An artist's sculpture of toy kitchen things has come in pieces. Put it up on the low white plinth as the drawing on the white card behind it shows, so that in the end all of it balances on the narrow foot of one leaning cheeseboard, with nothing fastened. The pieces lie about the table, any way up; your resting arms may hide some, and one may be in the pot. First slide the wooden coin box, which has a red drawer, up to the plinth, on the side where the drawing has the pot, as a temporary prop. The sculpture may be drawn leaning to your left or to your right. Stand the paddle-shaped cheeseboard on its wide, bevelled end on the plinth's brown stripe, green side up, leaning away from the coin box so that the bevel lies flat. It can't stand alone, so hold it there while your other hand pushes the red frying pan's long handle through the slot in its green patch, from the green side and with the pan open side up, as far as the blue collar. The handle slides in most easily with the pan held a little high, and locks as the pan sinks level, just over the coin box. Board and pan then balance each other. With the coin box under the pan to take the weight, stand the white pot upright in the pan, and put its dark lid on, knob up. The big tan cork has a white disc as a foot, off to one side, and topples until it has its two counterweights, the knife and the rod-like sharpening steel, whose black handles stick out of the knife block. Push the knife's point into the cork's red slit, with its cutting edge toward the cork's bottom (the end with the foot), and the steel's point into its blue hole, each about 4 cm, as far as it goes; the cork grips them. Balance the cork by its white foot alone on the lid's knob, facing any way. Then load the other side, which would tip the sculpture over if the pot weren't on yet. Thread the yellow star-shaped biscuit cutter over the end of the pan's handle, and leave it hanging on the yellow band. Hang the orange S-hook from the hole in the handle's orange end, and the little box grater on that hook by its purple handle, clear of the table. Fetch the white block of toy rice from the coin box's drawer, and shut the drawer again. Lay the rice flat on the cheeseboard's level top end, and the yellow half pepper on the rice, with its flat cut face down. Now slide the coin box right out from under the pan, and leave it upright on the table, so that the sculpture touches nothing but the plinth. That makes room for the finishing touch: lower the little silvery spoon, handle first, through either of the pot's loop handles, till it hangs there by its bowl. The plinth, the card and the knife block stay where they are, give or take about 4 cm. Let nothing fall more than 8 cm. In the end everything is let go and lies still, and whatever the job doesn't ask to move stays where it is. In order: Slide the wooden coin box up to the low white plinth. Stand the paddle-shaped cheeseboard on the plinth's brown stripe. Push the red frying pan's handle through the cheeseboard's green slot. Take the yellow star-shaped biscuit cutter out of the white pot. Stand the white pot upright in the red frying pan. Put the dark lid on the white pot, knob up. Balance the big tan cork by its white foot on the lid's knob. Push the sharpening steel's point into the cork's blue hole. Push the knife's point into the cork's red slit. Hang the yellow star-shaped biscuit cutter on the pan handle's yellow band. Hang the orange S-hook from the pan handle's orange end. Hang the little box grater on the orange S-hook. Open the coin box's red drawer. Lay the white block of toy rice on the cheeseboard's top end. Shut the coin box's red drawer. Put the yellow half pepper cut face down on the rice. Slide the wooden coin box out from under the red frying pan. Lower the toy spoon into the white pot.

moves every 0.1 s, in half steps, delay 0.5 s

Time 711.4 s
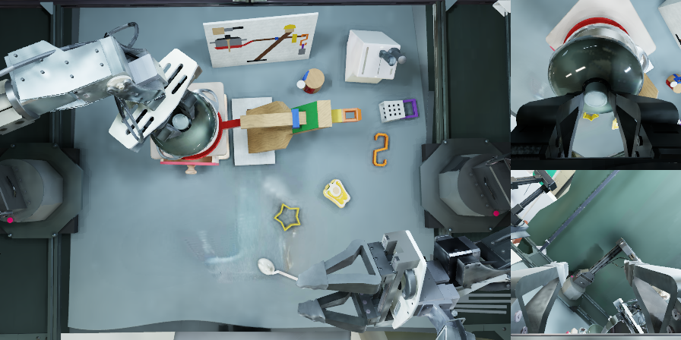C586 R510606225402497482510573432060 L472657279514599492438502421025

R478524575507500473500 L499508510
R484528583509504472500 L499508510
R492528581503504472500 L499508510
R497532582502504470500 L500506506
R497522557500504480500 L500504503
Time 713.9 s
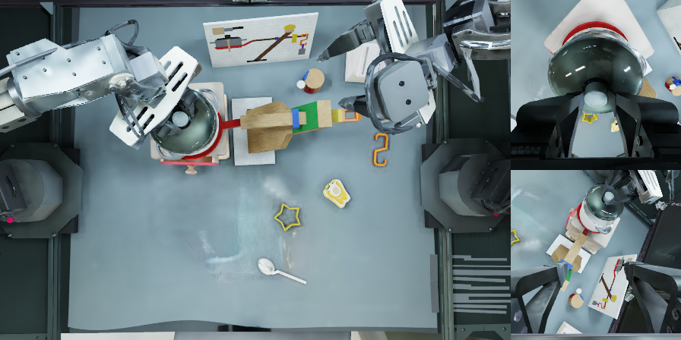C586 R529628291434575497546537420060 L471658280513599492438502421025

R563510539487520479500
R559508534489518480500
R555508530489518483500
R546506524489516483500
R542506523489514486500
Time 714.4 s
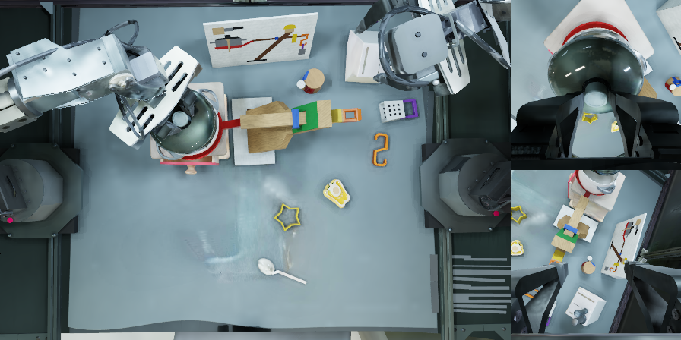C586 R544631301450586501538523411060 L471658280513599493438502421025

R535506521492512489500
R521504513493506493500
R508510514494504494500
R503516514494504494500
R501518516494506497500
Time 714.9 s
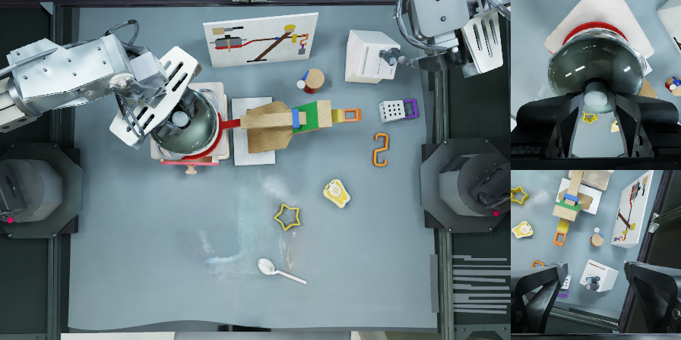C586 R556632306462592501528512405060 L471658280513599493438502421025

R500518514494504497500
R501520513493504496500
R501522513493504496500
R501522513493504496500
R500518508494504497500
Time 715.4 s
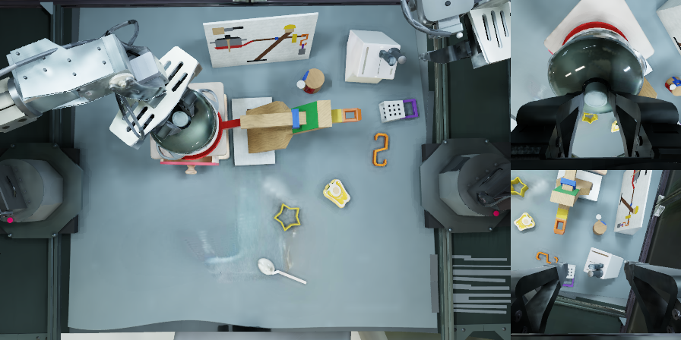C586 R558633308465594500525509404060 L471658280513599492438502421025

R500514506
R500512503
R499512501
R499512501
R499512501
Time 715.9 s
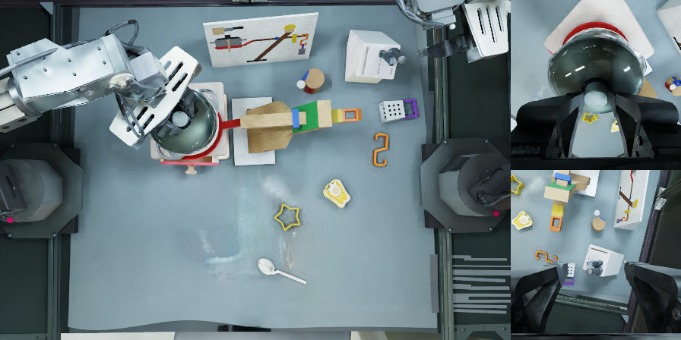C586 R559635310467594500522507403060 L471658280513599493438502421025

R497510503
R499510501
R497510500
R499510501
R499510501
R499510501
R499510501
R497510500
R484536510493500499500
R470560518493500499500
R459574521493500499500
R456580515493500499500
R457584511493500499500
R457586511493500499500
R470560507494500497500
R472560500494498497500
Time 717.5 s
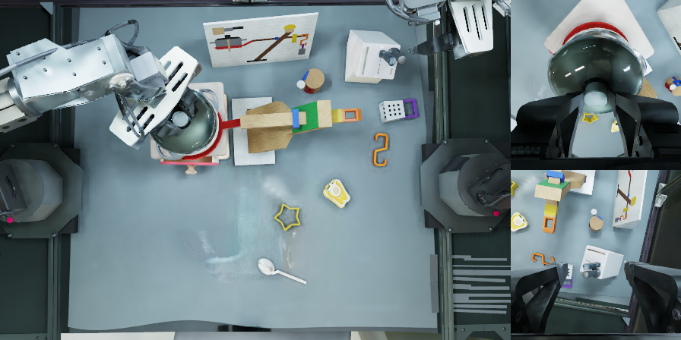C586 R556642313468595499520506402060 L471658280513599493438502421025

R470570498
R465586498494500497500
R475562497
R477562494
R477572494494500497500
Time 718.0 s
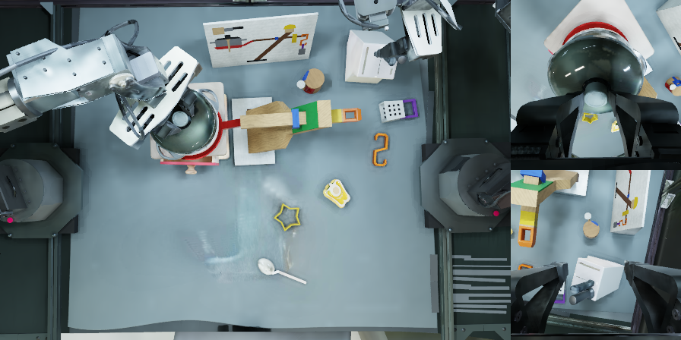C586 R549656316469595498519504402060 L471658280513599493438502421025

R472586491494500497500
R479564490
R482562487
R483570486496500496500
R483576483496500496500
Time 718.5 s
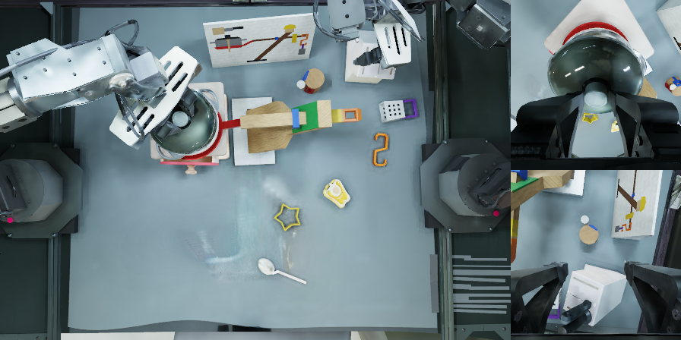C586 R544669317470595497518503402060 L471658280513599493438502421025

R486564483
R489554486
R492546486
R494540486494498497500
R494534486
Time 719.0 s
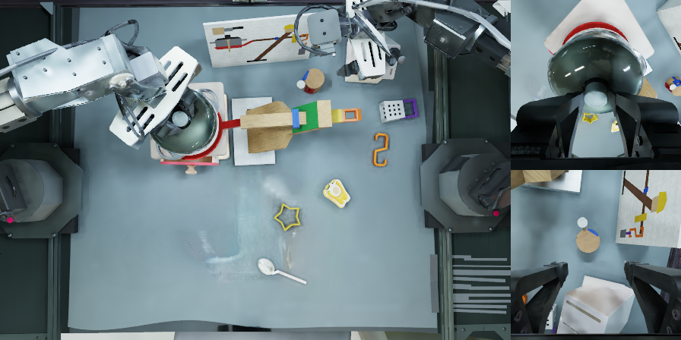C586 R539685315472596497517502402060 L471658280513599493438502421025

R496530484
R497526486
R496526487499498499500
R497520489
R497520489
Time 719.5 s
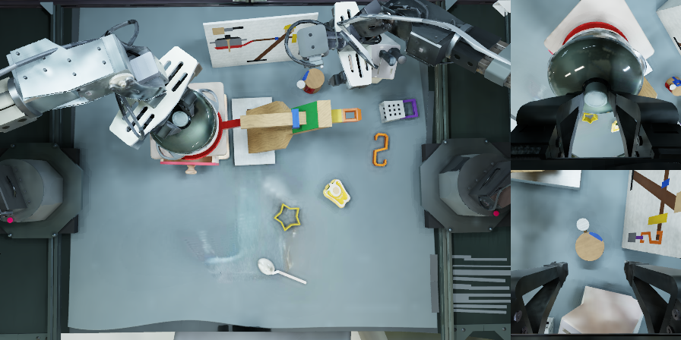C586 R538692314473596496517501401060 L471658280513599493438502421025

R499522487
R500518489
R500514489
R500510489
R501510490
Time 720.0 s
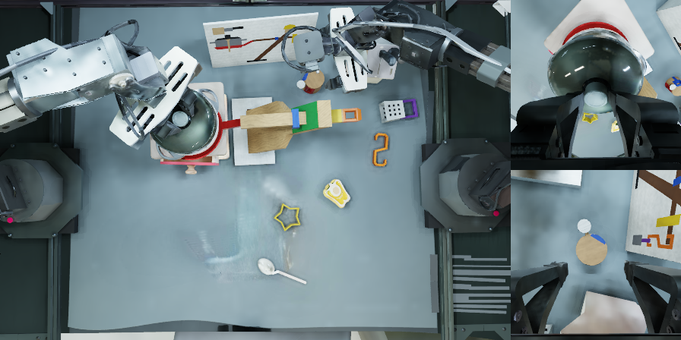C586 R537695314473596497517502402060 L471658280513599493438502421025

R500510492
R500510492
R500510492
R500508492
R500508492
R500506492
R500506494
R500504497
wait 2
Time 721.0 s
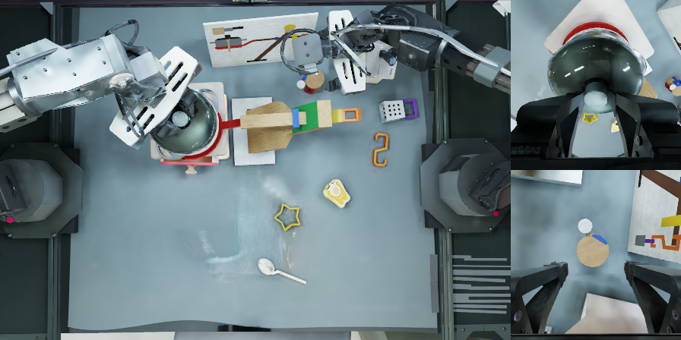C586 R537696313473596496517501402060 L471658280513599493438502421025

hold
L501508501
L503516503500502503490
L501514501
L499518501
L497520500
L496520501
L496520501
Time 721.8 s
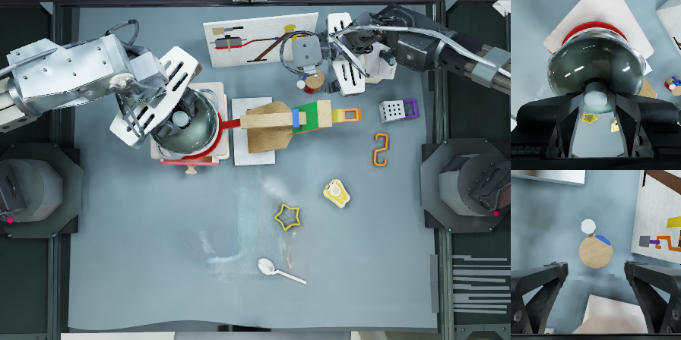C586 R537697312474596495518500402060 L472659280513599492438502421025

L496518501
L494510500500500500490
L494502500501500499490
L493502499
L494498500
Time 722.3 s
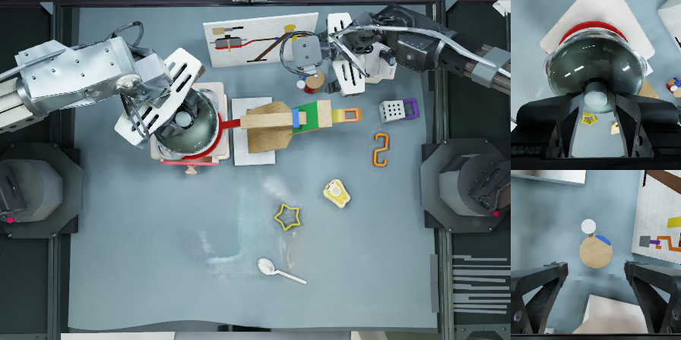C586 R537697312474596495518500402060 L472661281513599492438502422025

L494500500
L494500500
L494500500
L494500500
L494500500
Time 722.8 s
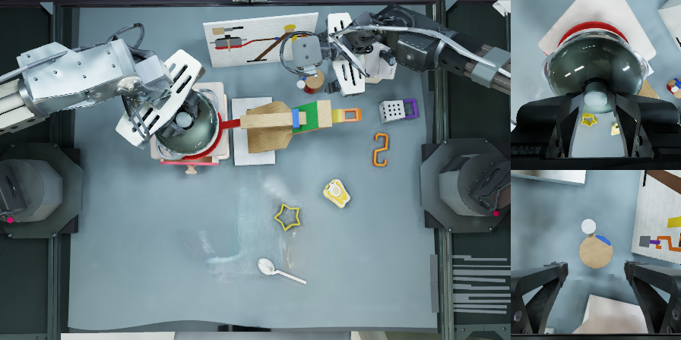C586 R537697312474596495518500402060 L472662281513599493438502421025

L494500500
L494498500
L493500501
L494498500
L494500500
L494500500
L494500500
L494500500
L494500500
L494498500
L494500500
L494500500
L496500501
L496500499
L496500499
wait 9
R499506499 L501508499500502500490
R497512497 L504514496500502503490
R494522494 L504518499
R496532493 L504520496
R496536493 L504520496
R496536493 L506518494497502500490
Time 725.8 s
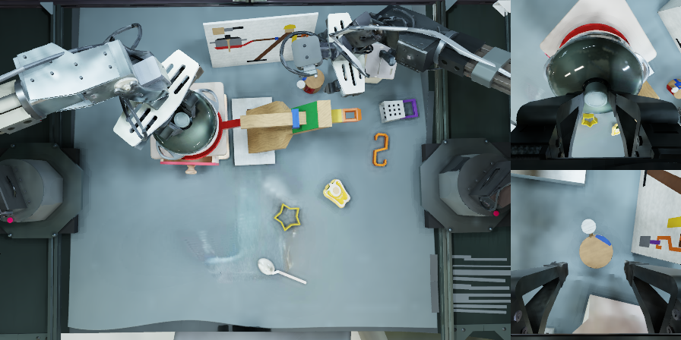C586 R537697312473596495518500402060 L471662281513599493438503422025

R494536491 L506512497497500497490
R494536491 L506504497
R497526491
R499522493 L501502499496500496490
R499520493 L500504500496500496490
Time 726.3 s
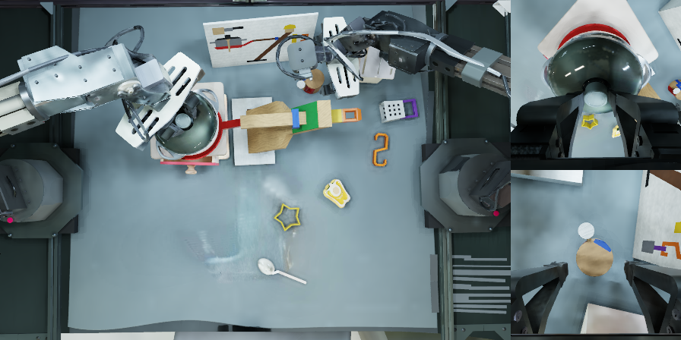C586 R535703312473596496518501402060 L472664280513599493437503422025

R499522493 L501504501496498496490
R500516494 L501504501
R503514494 L501504501494498494490
R503512492 L500506503494500491490
R503510494 L499510504492498491490
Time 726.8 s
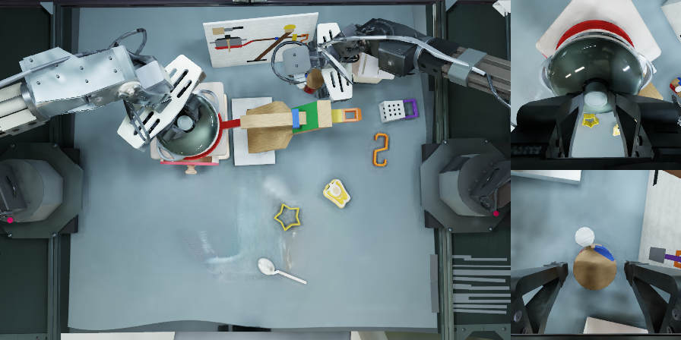C586 R534707312473596496518501402060 L472665280515598492437503422025

R504506496 L499508504492498491490
R504504496 L499508501493498493490
R504502496 L499510504494498494490
R504504496 L500508503
R504504496 L500508503
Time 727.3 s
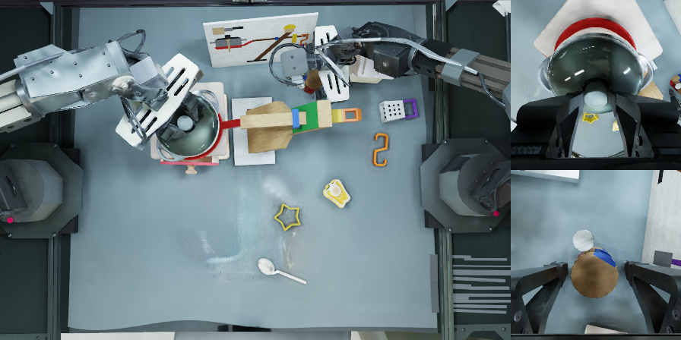C586 R533710312473596496518501402060 L472665280521597488437503422025

R504504496 L500506503
R504504496 L500508503
R503502497 L500508503
R504502496 L500506503
R504502496 L500506503
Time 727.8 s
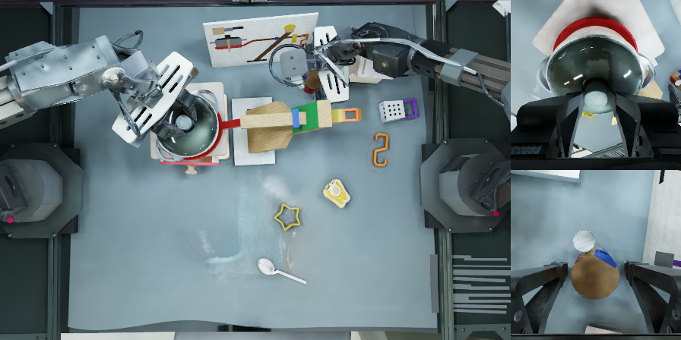C586 R533710312473596496518501402060 L472666280524596485438504422025

R503502497 L499508501
R503502497 L500506503
R503502497 L500506503
R504502496 L500506503
R506504497 L500506503
R504502496 L500506503
R503502497 L499508501
R504502496 L500506503
R503502497 L500506503
R506502497 L501506501
R506502497 L500506503
R504502496499500499460 L500506503499500501520
R503502497499502499460 L500506503499500501520
R503502497499502499460 L501506501499500501516
R503502497499500499460 L500506503
R503502497499500499460 L501506501
R503502497499500499460 L500506500
L500506500
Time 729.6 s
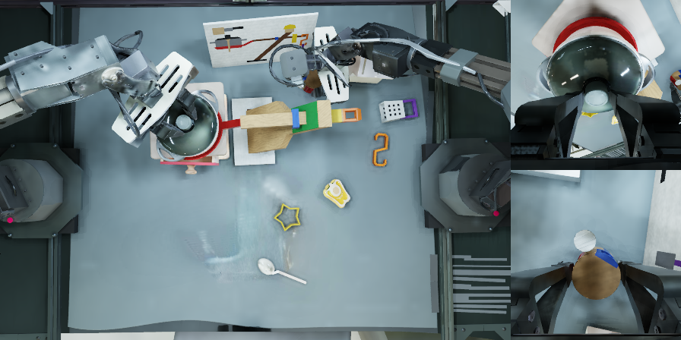C586 R533710312473596496518500402046 L472666280525596485438504422041

L500506500
L501504501
L501506501
L500506500
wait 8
R503494500 L500494503
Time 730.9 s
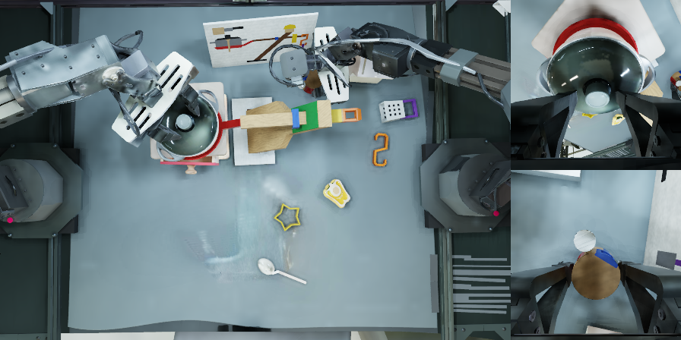C586 R534710312474596495518500402046 L471666280524596485438503422043

R504484501 L497488503
R510464501 L494470506
R511444506 L493454510
R510422510503502506490 L486438508504502499500
R511414514504504507490 L479428504506504500500
R511396514500506508490 L459418490510512501518
R508382509497506511490 L442416478513520504518
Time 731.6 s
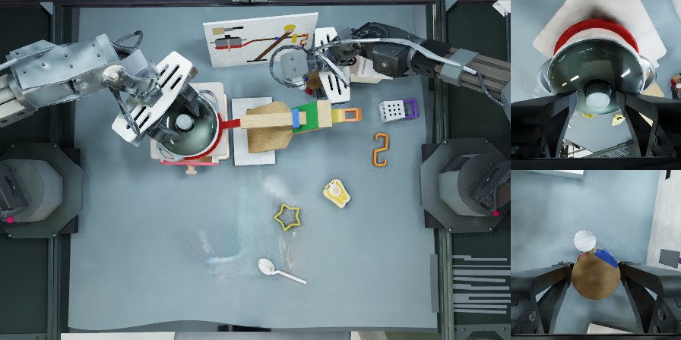C586 R535710310476597493519498402046 L471666280523596484438502422043

R510366499491506514490 L424414465517526509510
R513360487489504517490 L414414458518528510500
R517356480489504517490 L406416458520528511500
R520356475489502517490 L401418462520526511500
R521376476490500515490 L421438474517522511500
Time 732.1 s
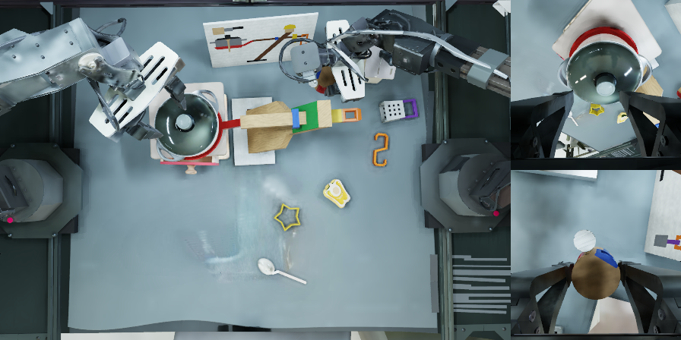C586 R539694308476597489518494402046 L463654280518597485433501426060

R520390478493498516490 L442456484515520510500
R519402479494498514490 L456468490513518510500
R509430489500498511490 L475478494510512504500
R511432486500498511490 L489488500510514507500
R517426480497496511490 L499498504513518510500
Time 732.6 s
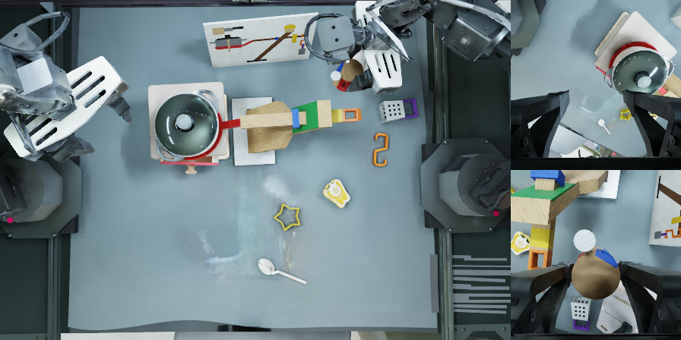C586 R544668302470593478518483403046 L443639272506600495420502440060

R521412473498496513490 L503500506514522511500
R514436486500498511490 L504498504510514507500
R514438480500498511490 L507500507511514509500
R519432473500496511490 L510504510514518511500
R524422468498494513490 L514506509515522513500
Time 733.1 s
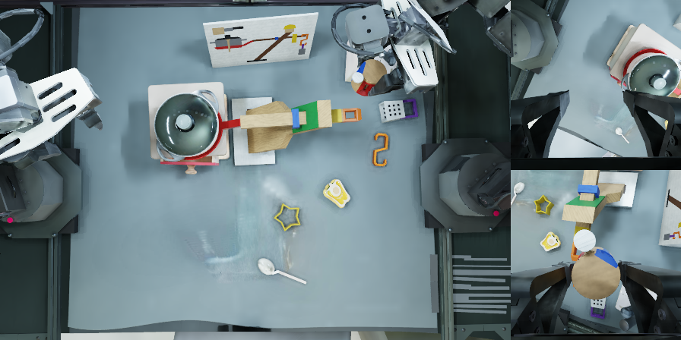C586 R549655296467590471522478405046 L437636271498600502414499450060

R516430453494490517490 L518508510518526516500
R505442442489486520490 L521508510521530519500
R484466432484484524490 L523506511522532520500
R469488426480484525490 L523504509521530519500
R469498440484486521490 L518500507515522513500
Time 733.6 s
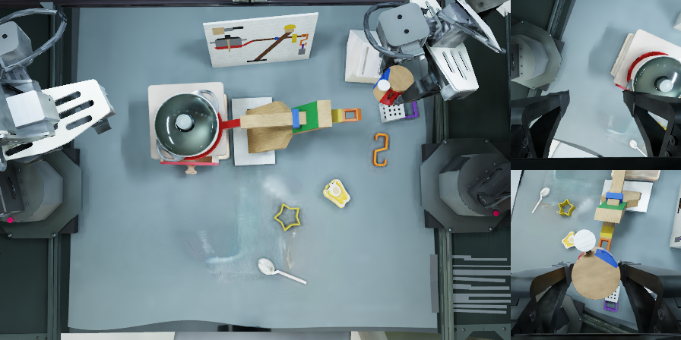C586 R554642289465587466527475407046 L438638272490599511408495462060

R468504439483488522490 L518498507515522513500
R465504433479488524490 L521498507520524514500
R468504442481490521490 L520496503517520511500
R469502438479492521490 L523496500517522511500
R471502430476492524490 L523494503518524513500
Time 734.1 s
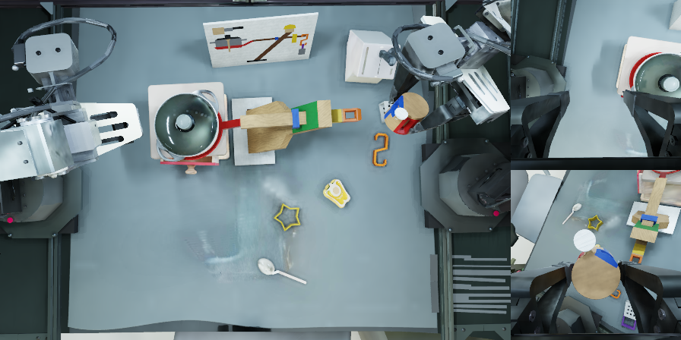C586 R552637274458576451541468415046 L442642274479594528403484482060

R475500440479494521490 L521494502517522511500
R475498438476496521490 L525492500517522511500
R476500431472496522490 L527492499520524514500
R479498445477498520490 L523490497517520509500
R475496443474498520490 L527488496518522510500
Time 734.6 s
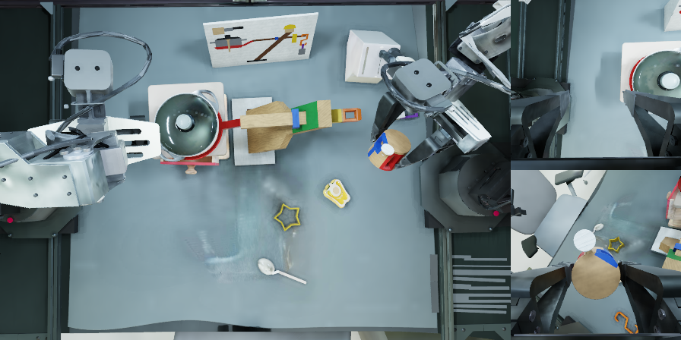C586 R548639261454563437551461423046 L446643275475588541403474495060

R467494438470500521490 L531488495521528513500
R445490442469498525490 L535488490524530516500
R430488454472498525490 L535486488524528513500
R435490471477500520490 L528486489520522509500
R431492478480500517490 L526484489518520507500
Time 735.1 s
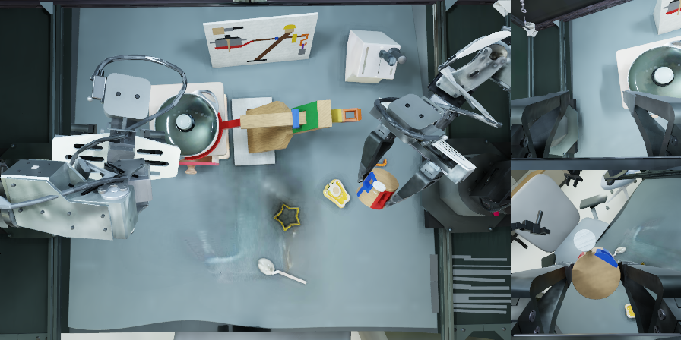C586 R544641248449544426558454433046 L450643275473579554407464508060

R424496480480500517490 L527484487517520509500
R414494478481502518490 L528482486518520510500
R412496477483504520490 L530482482520520509500
R414500475484506518490 L531480480521522507500
R418504477486506517490 L530482479518522507500
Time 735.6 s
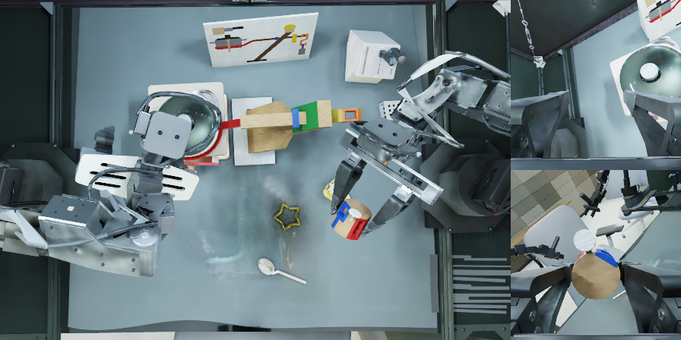C586 R532640237447522418567452444046 L456643273476567570415450519060

R425506478487506513490 L534480472523524509500
R431506481490506510490 L538478468525528512500
R453500490494506508490 L543476458528532512500
R473492496497504508490 L543474452531532512500
R484486504500504508490 L541474448531530512500
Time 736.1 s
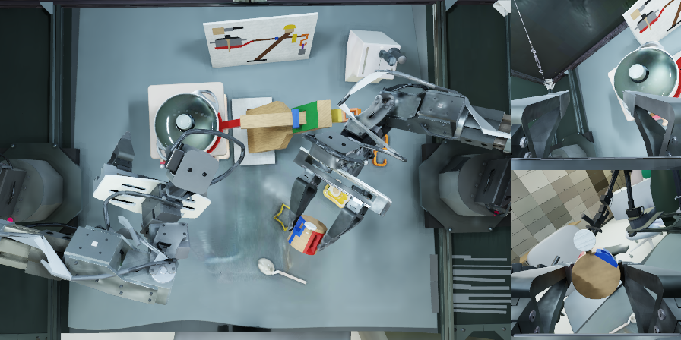C586 R516643231445505416572451450046 L462643269481556581425438525060

R489484506501504507490 L540472444530530510500
R490484504501504507490 L537472441531530509500
R491484503501502507490 L537472435531530509500
R491484503501502507490 L533472434530528507500
R493486504501502504490 L529474438525526503500
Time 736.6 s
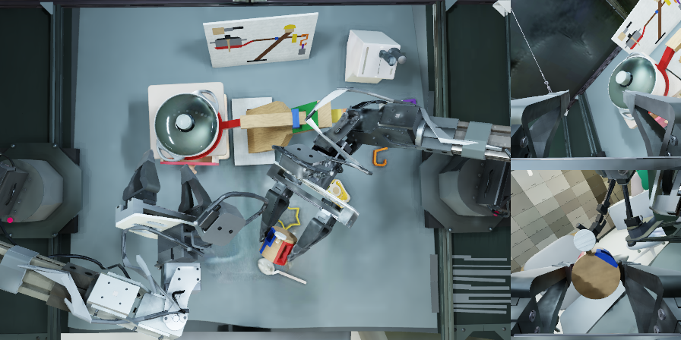C586 R508646228444500417572450451046 L471641260496535594443422526060

R493484504501502507490 L522476448521522499500
R494486503501502507490 L516476456517516497500
R493486504501502504490 L512478463514512497500
R494486503 L509478469511510497500
R494486503501502507490 L507480473507510496500
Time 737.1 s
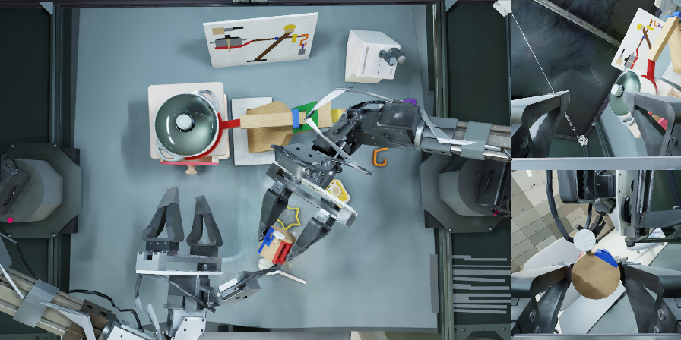C586 R508646228443500418572450451046 L478639249512516598457412520060

R493486504501502507490 L506480475506508494500
R493486504500502506490 L504480476506508494500
R494486503 L504480476506508494500
R494484503501502504490 L503478477506508494500
R493484504501502504490 L502480482504506493500
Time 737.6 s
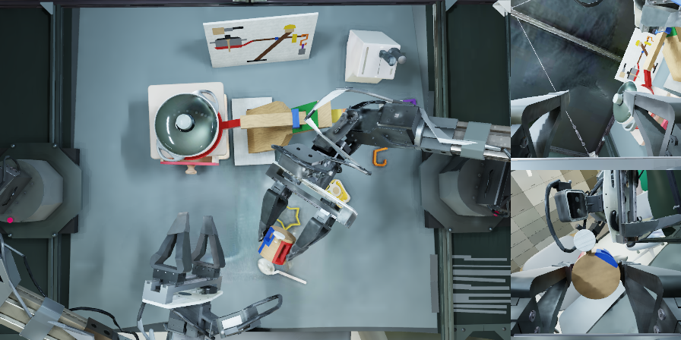C586 R508646228443500418572451451046 L480638242520507598462409514060

R494484503503502506490 L500480489501504493500
R493484504501502507490 L500482492500502494500
R493484504501502507490 L500482494500502494500
R494482503501502507490 L499482493500502492500
R494482503501502507490 L499480493500502492500
